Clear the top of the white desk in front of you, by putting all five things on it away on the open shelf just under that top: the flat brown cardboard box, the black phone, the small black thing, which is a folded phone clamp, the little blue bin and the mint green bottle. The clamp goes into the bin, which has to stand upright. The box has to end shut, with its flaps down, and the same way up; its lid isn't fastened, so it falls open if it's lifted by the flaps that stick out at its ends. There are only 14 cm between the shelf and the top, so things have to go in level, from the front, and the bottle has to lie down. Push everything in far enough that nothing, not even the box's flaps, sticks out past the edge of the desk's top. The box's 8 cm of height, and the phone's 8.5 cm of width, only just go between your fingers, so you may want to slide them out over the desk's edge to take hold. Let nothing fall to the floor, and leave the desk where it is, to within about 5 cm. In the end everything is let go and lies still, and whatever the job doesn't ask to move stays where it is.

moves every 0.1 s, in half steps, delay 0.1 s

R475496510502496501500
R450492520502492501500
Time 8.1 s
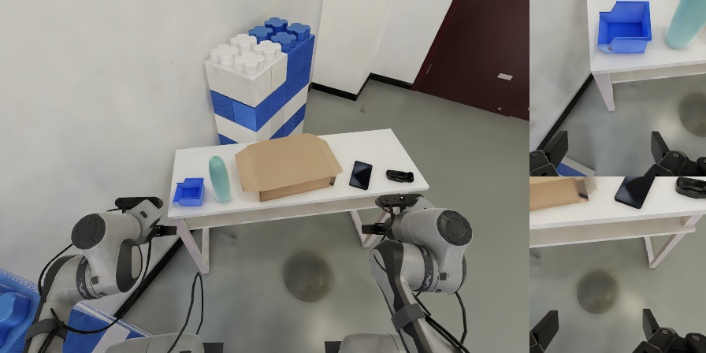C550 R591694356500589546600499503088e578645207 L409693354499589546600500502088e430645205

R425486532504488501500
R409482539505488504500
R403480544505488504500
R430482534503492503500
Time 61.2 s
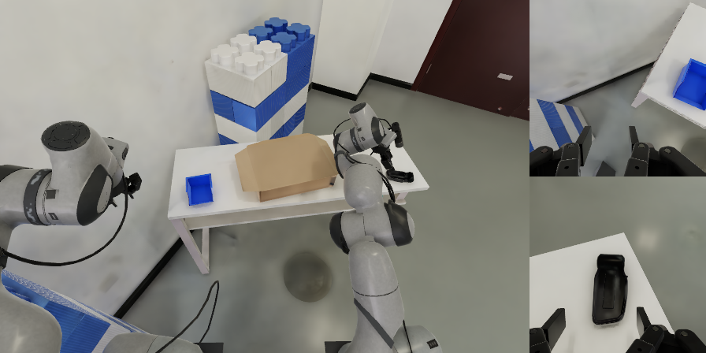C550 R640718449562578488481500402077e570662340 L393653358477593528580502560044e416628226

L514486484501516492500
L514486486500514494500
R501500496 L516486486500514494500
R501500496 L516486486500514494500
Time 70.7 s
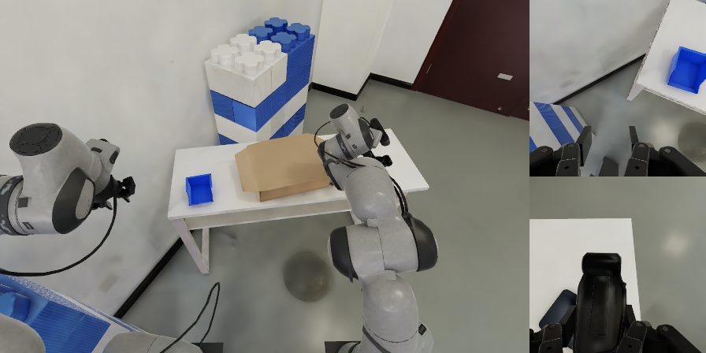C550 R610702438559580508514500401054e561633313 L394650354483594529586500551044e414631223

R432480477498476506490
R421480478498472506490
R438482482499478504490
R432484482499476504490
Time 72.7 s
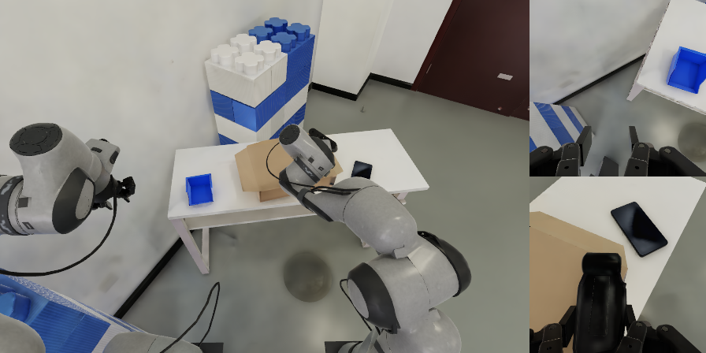C550 R552701427542584534565498424054e564623293 L394650354483594529586499551044e414631223

R434492495498476499490
R424492494497474501490
R441490498497478501490
R437492496497478501490
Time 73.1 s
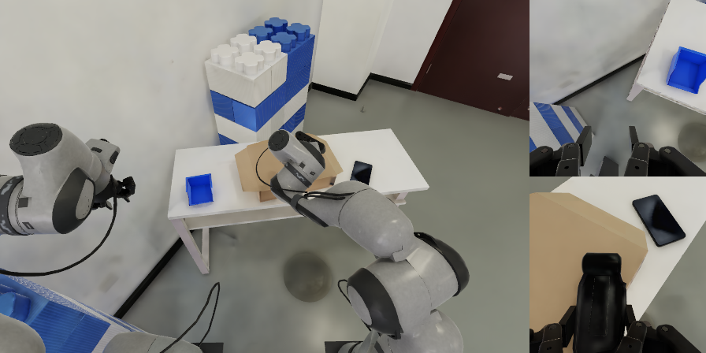C550 R540701425538584538574498432054e563623292 L394650354483594529586499551044e414631223

R431492496497478501490
R421494495497474501490
R436494496497480503490
R434496495497480503490
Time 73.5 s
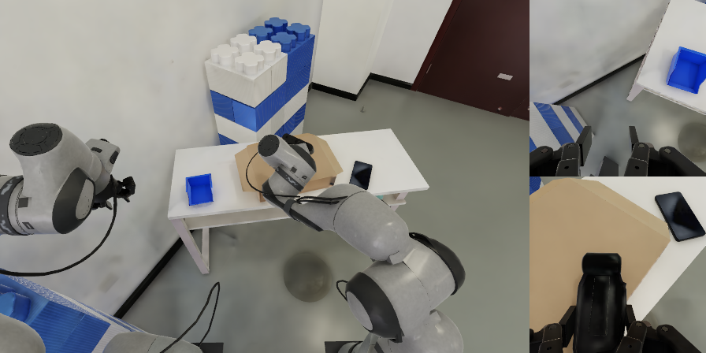C550 R528701424533584542581497441054e562623291 L394650354483594529586499551044e414631223

R429498498495478502490
R418498498495474502490
R432498499495480502490
R429500502495480502490
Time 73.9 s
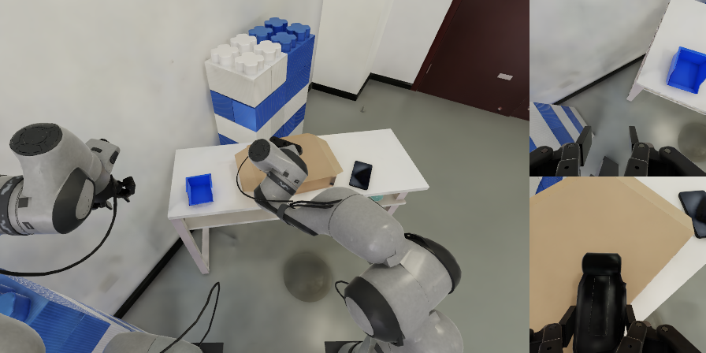C550 R517701421528585545587497451054e561623290 L394650354483594529586499551044e414631223

R424502504495478502490
R413502507495476502490
R428500510497482501490
R423500513497482501490
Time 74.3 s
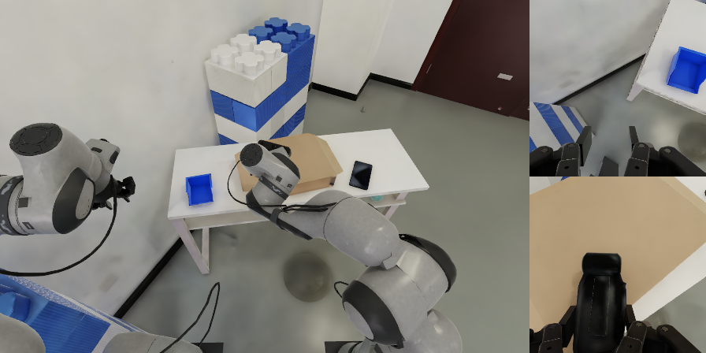C550 R506702418521586547592498462054e559623290 L394650354483594529586499551044e414631223

R418498515497480501490
R407498515496476501490
R426496518496482499490
R421498518496480499490
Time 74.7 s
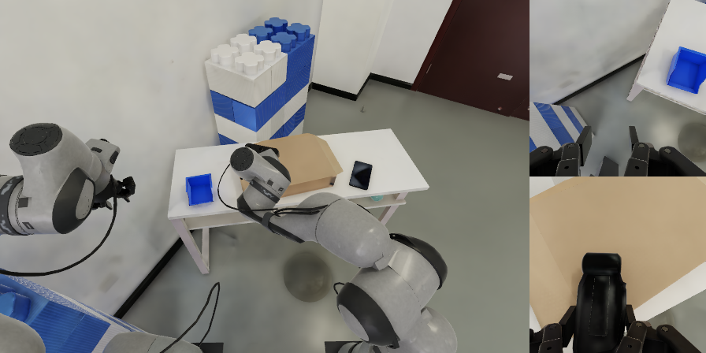C550 R494703416515586548596498472054e556624290 L394650354483594529586499551044e414631223

R415500518497478501490
R403500516497476501490e461524533
R421500518497482501490
R421500518496482501490
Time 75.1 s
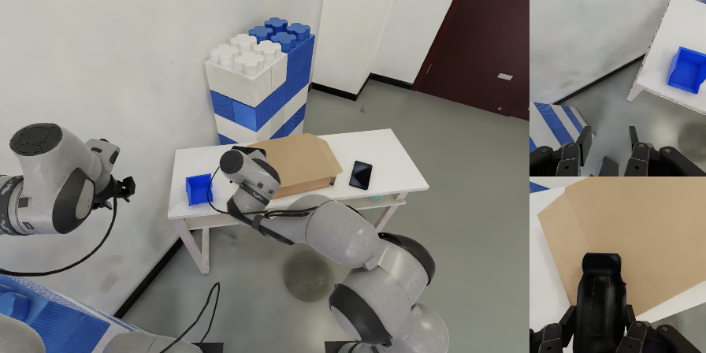C550 R482703414510586549599498484054e553625291 L394650354483594529586500551044e414631223

R420500522496480501490
R409502522496476501490
R423502523497480501490
R420504522497480501490
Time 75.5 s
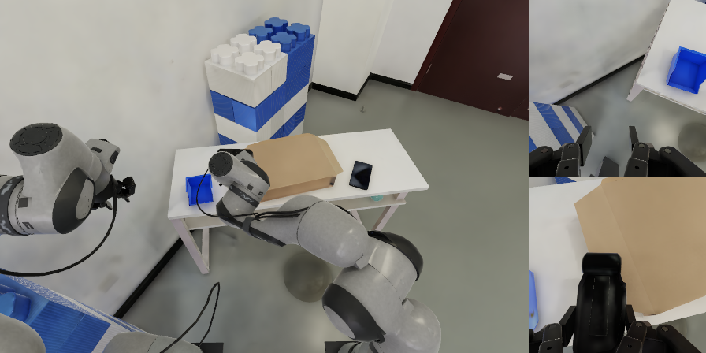C550 R471703412504587549600498495054e549627293 L394650354483594529586500551044e414631223

R415506522495478502490
R408504520495478502490
R422504523495482502490
R427504525497484501490
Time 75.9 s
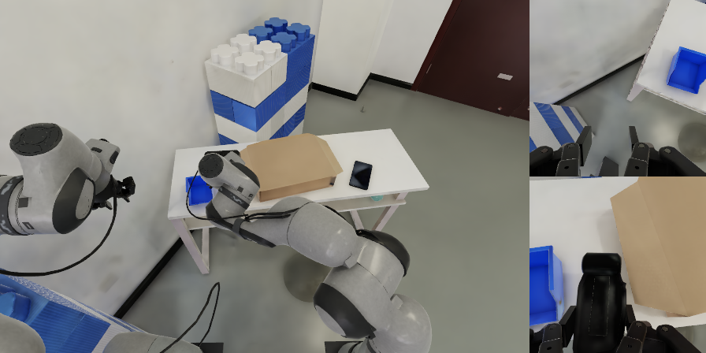C550 R459704410499587549600498506054e545629295 L394650354483594529586500551044e414631223

R437504526497484501490
R444504526495486502490
R450504527495488502490
R456504527495490502490
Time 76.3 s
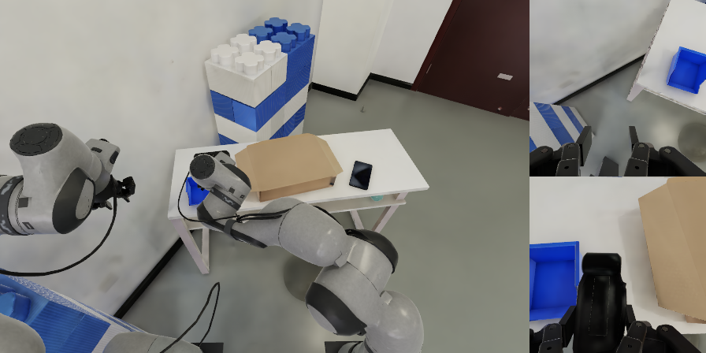C550 R451704410495587548599498514054e542632296 L394650354483594529586500551044e414631223

R463504527497492501490
R468504524497494501490
R470504525495494502490
R472502524495494502490
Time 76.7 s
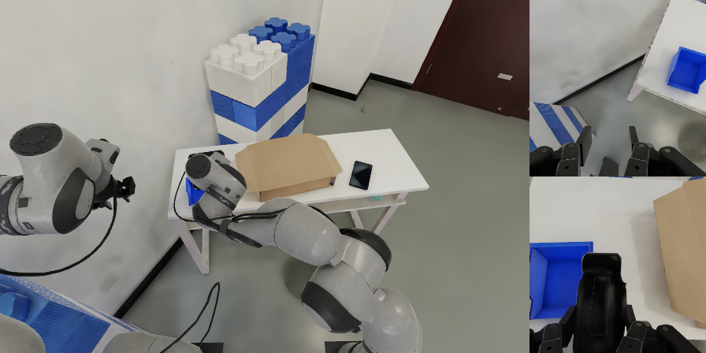C550 R446705410493587548598498518054e540634298 L394650354483594529586500551044e414631223

R472502524495494502490
R478504524
R485504524
R489504524
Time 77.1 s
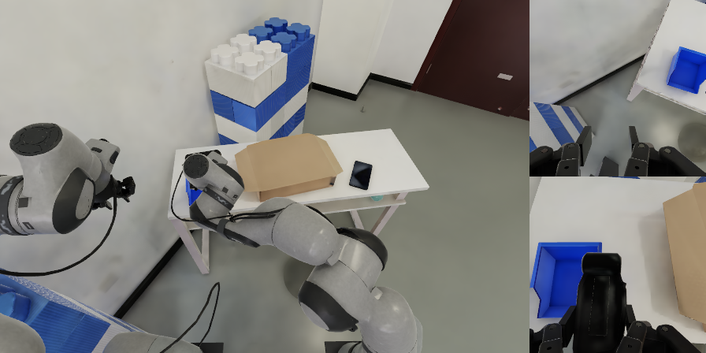C550 R443704409491587548598499521054e539635298 L394650354483594529586500551044e414631223

R491504524
R494504523
R494502521
R494498517
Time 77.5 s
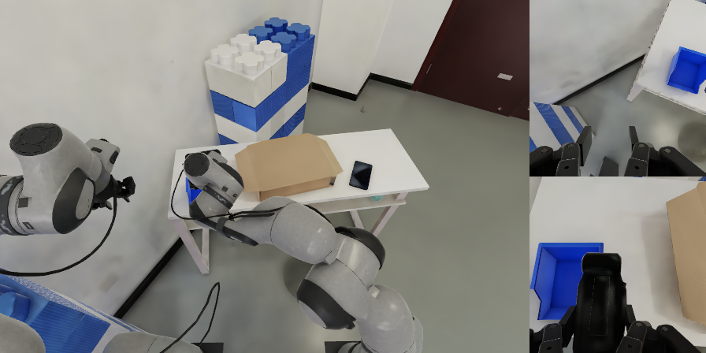C550 R443706411490588546598500521054e538636300 L394650354483594529586500551044e414631223

R495492509
R496490501
R497492497
R499496496
